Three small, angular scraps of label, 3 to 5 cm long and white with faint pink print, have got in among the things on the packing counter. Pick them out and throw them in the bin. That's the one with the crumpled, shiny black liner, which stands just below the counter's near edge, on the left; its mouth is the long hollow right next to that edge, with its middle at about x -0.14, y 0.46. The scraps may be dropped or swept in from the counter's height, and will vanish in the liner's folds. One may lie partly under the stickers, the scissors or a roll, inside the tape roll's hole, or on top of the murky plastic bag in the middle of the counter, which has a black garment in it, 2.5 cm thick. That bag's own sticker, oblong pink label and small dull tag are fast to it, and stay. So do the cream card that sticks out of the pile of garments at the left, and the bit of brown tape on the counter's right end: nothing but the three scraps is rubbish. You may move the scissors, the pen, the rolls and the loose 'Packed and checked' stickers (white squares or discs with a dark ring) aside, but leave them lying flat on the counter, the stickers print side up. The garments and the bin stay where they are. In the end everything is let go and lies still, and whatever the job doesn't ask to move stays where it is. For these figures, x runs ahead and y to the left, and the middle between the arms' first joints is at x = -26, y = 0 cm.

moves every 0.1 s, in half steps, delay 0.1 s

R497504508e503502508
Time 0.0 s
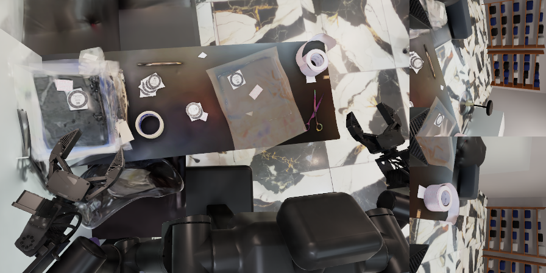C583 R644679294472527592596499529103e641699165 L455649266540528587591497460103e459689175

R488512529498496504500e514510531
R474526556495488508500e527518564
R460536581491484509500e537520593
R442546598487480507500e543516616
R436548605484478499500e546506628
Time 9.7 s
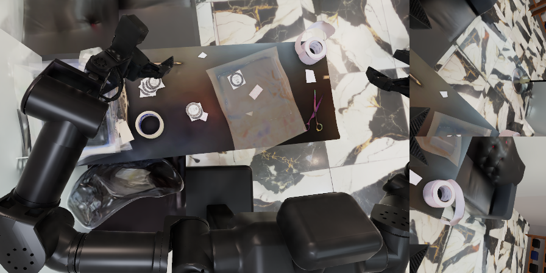C583 R649668326459558571587500550103e676675223 L488669332545566560574510434103e433629216

L612644553480500502500e551498620
L605640538482500503500e556510607
L594628525484498503500e555518591
L581614514486496503500e552522574
L568594507490498501500e544522558
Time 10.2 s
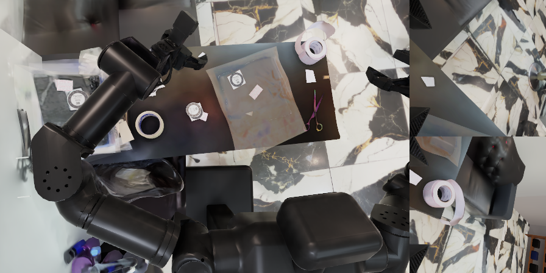C583 R649668326459558571587500550103e676675223 L513700345543574552575502434103e445629241

L548572502492498501500e533518541
L526546500494498502500e520512524
L512518499e509506511
L504504500
hold
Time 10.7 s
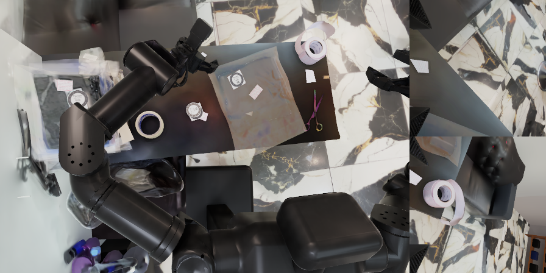C583 R649668326459558571587500550103e676675223 L522712345542577549576500435103e451632249

hold
hold
L500504502500502500460
L500504502500504500460
L500506502500506500460
L500506500500504500460
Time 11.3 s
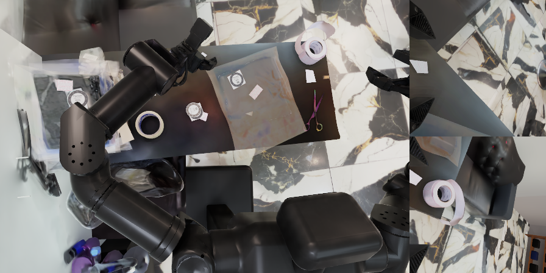C583 R649668326459558571587500550103e676675223 L522713346543577548575500434074e451632249

L498506500500504500475
L500506500500504500485
L498506502500504500494
L500506500
L498506500500502500500
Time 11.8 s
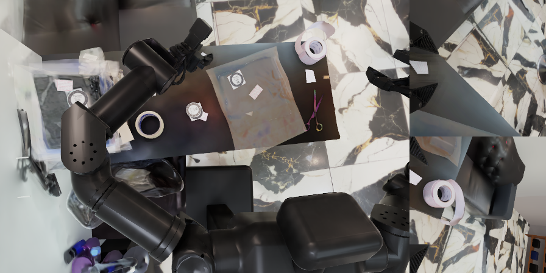C583 R649668326459558571587500550103e676675223 L522713346544577547572500431042e452633250

L500506500
L500506500
L500508500
L500508498
L500508498
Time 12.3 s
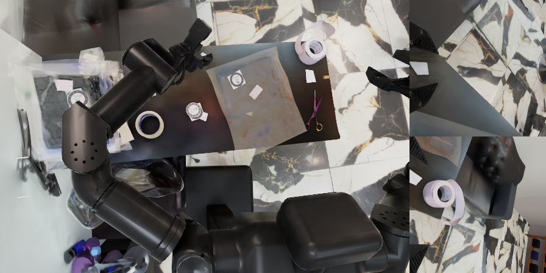C583 R649668326459558571587500550103e676675223 L522715346545576546572500431041e452633250

L500506500
L500508500
L500508500
L500508498
L500508498
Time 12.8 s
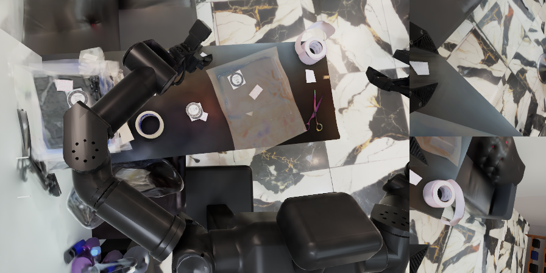C583 R649668326459558571587500550103e676675223 L522716346545576546572500431041e452634250

L498510498
L500500500
hold
hold
hold
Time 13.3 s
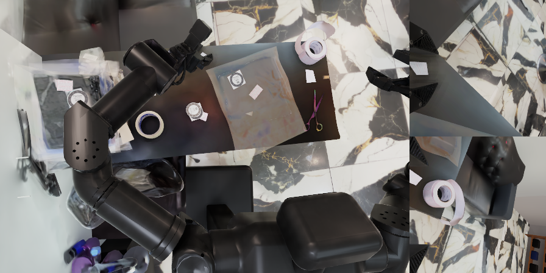C583 R649668326459558571587500550103e676675223 L522716347545576547572500431041e452634250

hold
L500502500500500500468
L500504500500500500468
L500504498500500500476
L500506496500500500491
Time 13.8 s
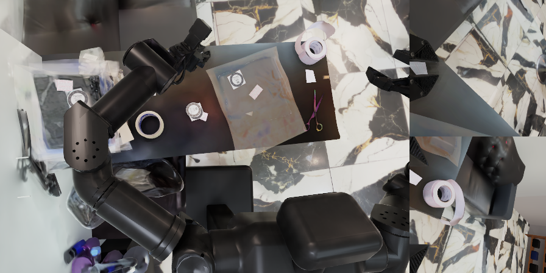C583 R649668326459558571587500550103e676675223 L522715347545576547572500431018e452634250

L500506496500500500492
L500506496500500500492
L500506496500500500492
L500506496
L500506498
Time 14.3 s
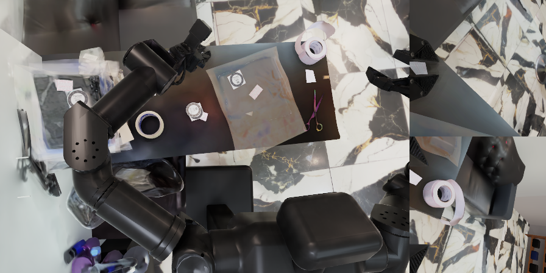C583 R649668326459558571587500550103e676675223 L522715347545576547572500431018e452634250

L498506498
L498500496
L496494494
L484462469
L470430449
L464406453
L465400455
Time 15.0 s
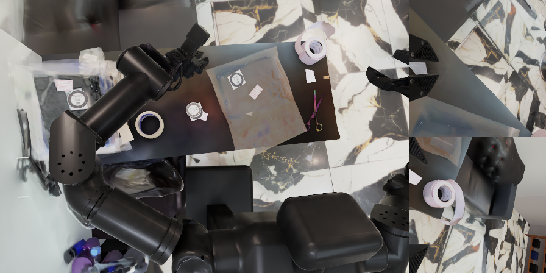C583 R649668326459558571587500550103e676675223 L519709338545577545572499430018e447631244

L478432476
L490464501
L498488506
L500492506
L500492506
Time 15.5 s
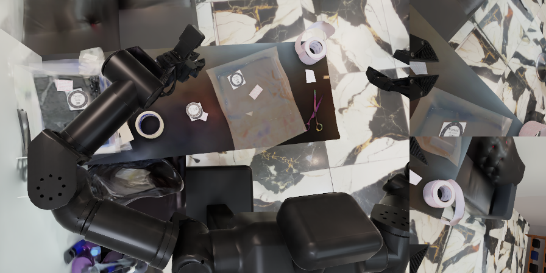C583 R649668326459558571587500550103e676675223 L515700333545576546572500430018e442628237

L500492506
L500492506
L500494504
L500496502
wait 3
L498498500e498500498
L492494499502502496490e493504489
L486486499507506492490e484508475
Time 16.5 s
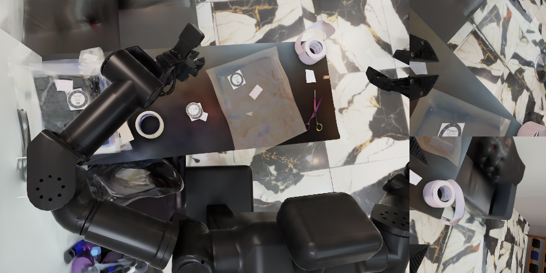C583 R649668326459558571587500550103e676675223 L515698334545576547572500430018e441628236

L476480494511508491490e477514460
L469478484513512491490e470518446
L462474473515516491490e467520433
L457472461517518491490e468522421
L452474444519522493490e469524409
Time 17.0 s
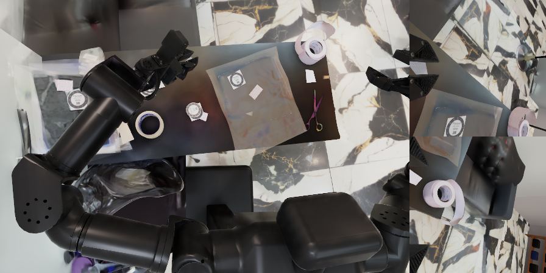C583 R649668326459558571587500550103e676675223 L509691331557566550563504422018e436632224

L450480426518526499490e474526400
L447488408518528503490e480528392
L447500387515532509490e487526387
L444516369511534517490e497526383
L445524359506534521490e505526382
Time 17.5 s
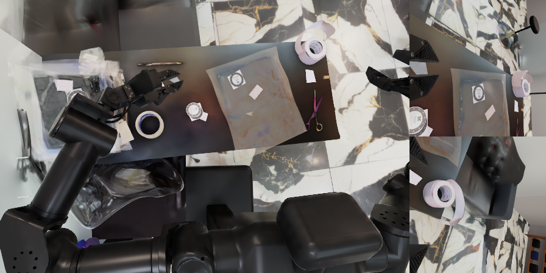C583 R649668326459558571587500550103e676675223 L497687308567561542538520410018e431638199

L441534351502534526490e515524383
L438548345498534532490e523520385
L436554343493532536490e531518390
L434558342489528537490e538514397
L434556348485524537490e542512405
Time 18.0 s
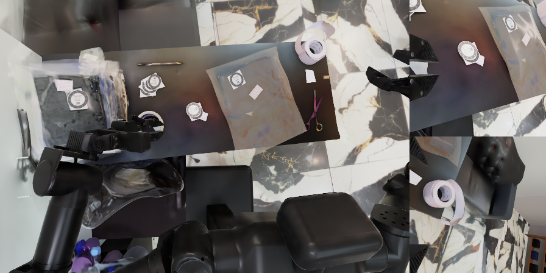C583 R649668326459558571587500550103e676675223 L482698269557580520499524403018e435643172

L435550356483522537490e545508415
L438542371481518533490e544506427
L445532387482514529490e541504439
L455524406484510525490e536504451
L469516431488506519490e527502464
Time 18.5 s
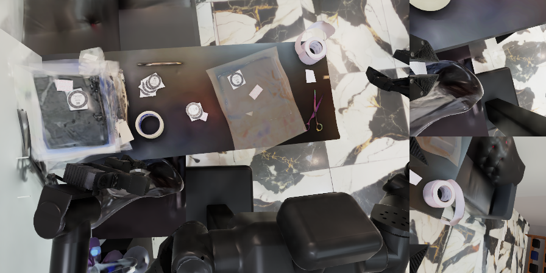C583 R649668326459558571587500550103e676675223 L466709236532595498476506403018e445645154

L483508459493502511490e518500479
L493502481e507500492
L498500494
hold
hold
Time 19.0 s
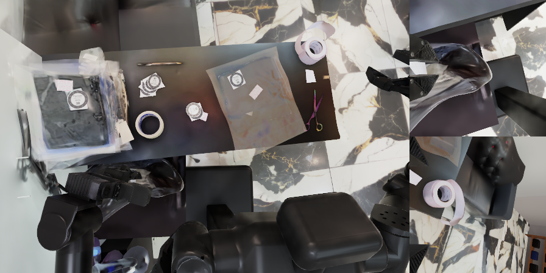C583 R649668326459558571587500550103e676675223 L462711229525597494474500403018e448645149

hold
L500500498498502500529
L502498500498502500529
L522462522500500500524e480462519
L541428539500500500509e469450534
L528452524
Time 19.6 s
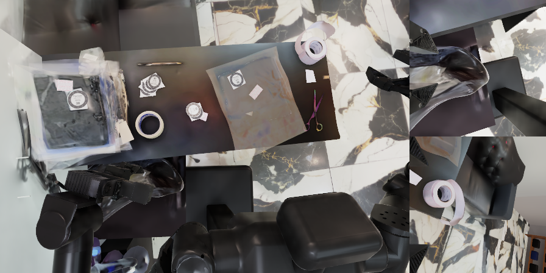C583 R649668326459558571587500550103e676675223 L465706232526596494475500403045e447643151

L508488507
hold
hold
hold
L504500506500498498500e496500506
L512498527500498494500e484498525
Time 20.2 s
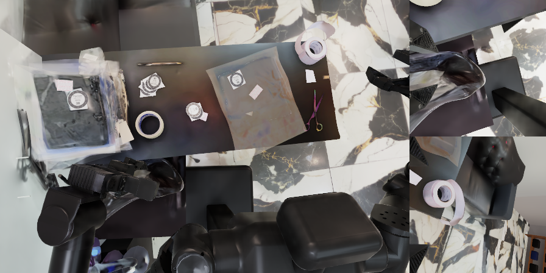C583 R649668326459558571587500550103e676675223 L468702234525597493474500404046e443639155

L528498554503500490500e468496550
L542496580503500486500e456494577
L557496597503500482500e452492599
L572498608501498482500e453492619
L586502609497498482500e459492635
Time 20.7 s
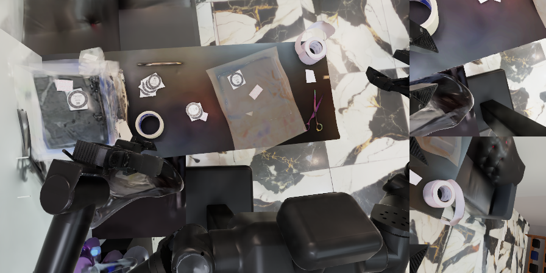C583 R649668326459558571587500550103e676675223 L477701252536593496477505403046e436638171

L598506608495500484500e471492646
L604510602495498488500e484494649
L609514589493498489500e501496646
L607516575492500493500e511496637
L598518560492500495500e521498622
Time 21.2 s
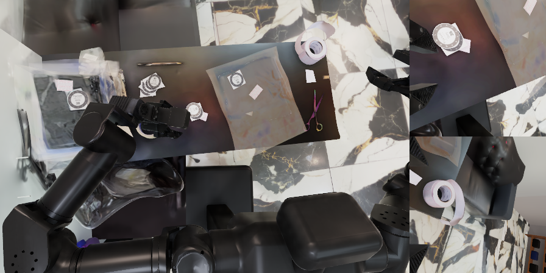C583 R649668326459558571587500550103e676675223 L502702278548588495482504402046e431636204

L587516545494500498500e524498600
L566514531496500500500e522500576
L541508517e517500545
L517504507e507500519
L504500502
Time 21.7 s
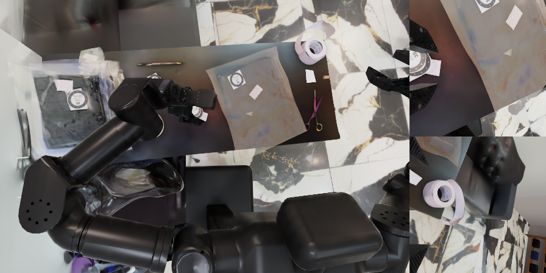C583 R649668326459558571587500550103e676675223 L518706286549587491482500402046e435636225

hold
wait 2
L510520501500508500500e507506515
L528560496500524500500e519518540
L535574487498528500500e522524548
L521548486494514500500e514516527
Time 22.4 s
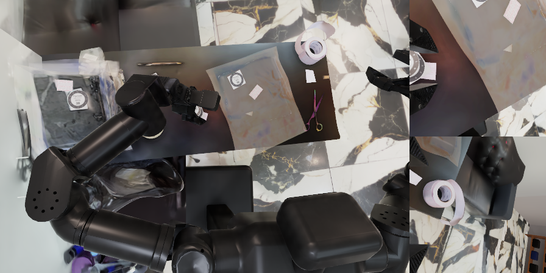C583 R649668326459558571587500550103e676675223 L521712286548587488473501404046e437637228

L506516494
hold
hold
hold
L500502500500502500475
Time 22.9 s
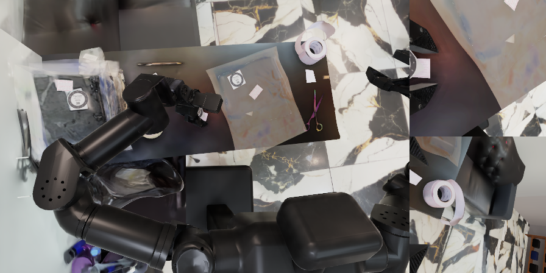C583 R649668326459558571587500550103e676675223 L523716285547587484469499405046e439639231

L500504500500500500475
L500504500500500500480
L498506496500500500492
L498506496500500500493
L498506496500500502493
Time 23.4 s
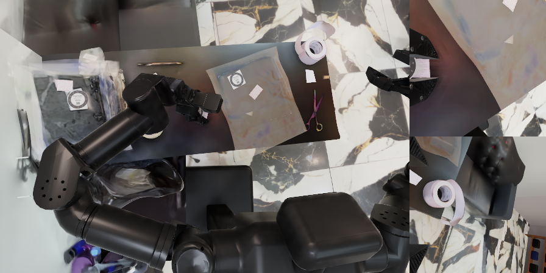C583 R649668326459558571587500550103e676675223 L523716286548586485469500405028e439639232

L498506496
L498506496
L498504496
L498506496
L498506496
L498500496494500494490
L498494496491502485490
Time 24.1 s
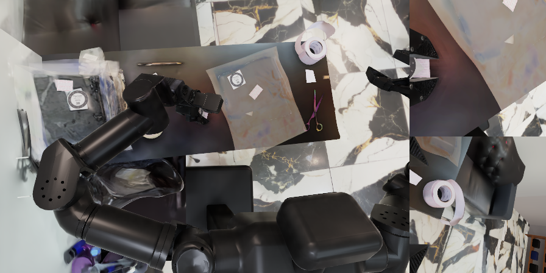C583 R649668326459558571587500550103e676675223 L524716285548586484469500405028e439640231

L504488496490500477490
L512486497490498471490
L518488495492498477490
L518492495493498483490
L520488496497500488490
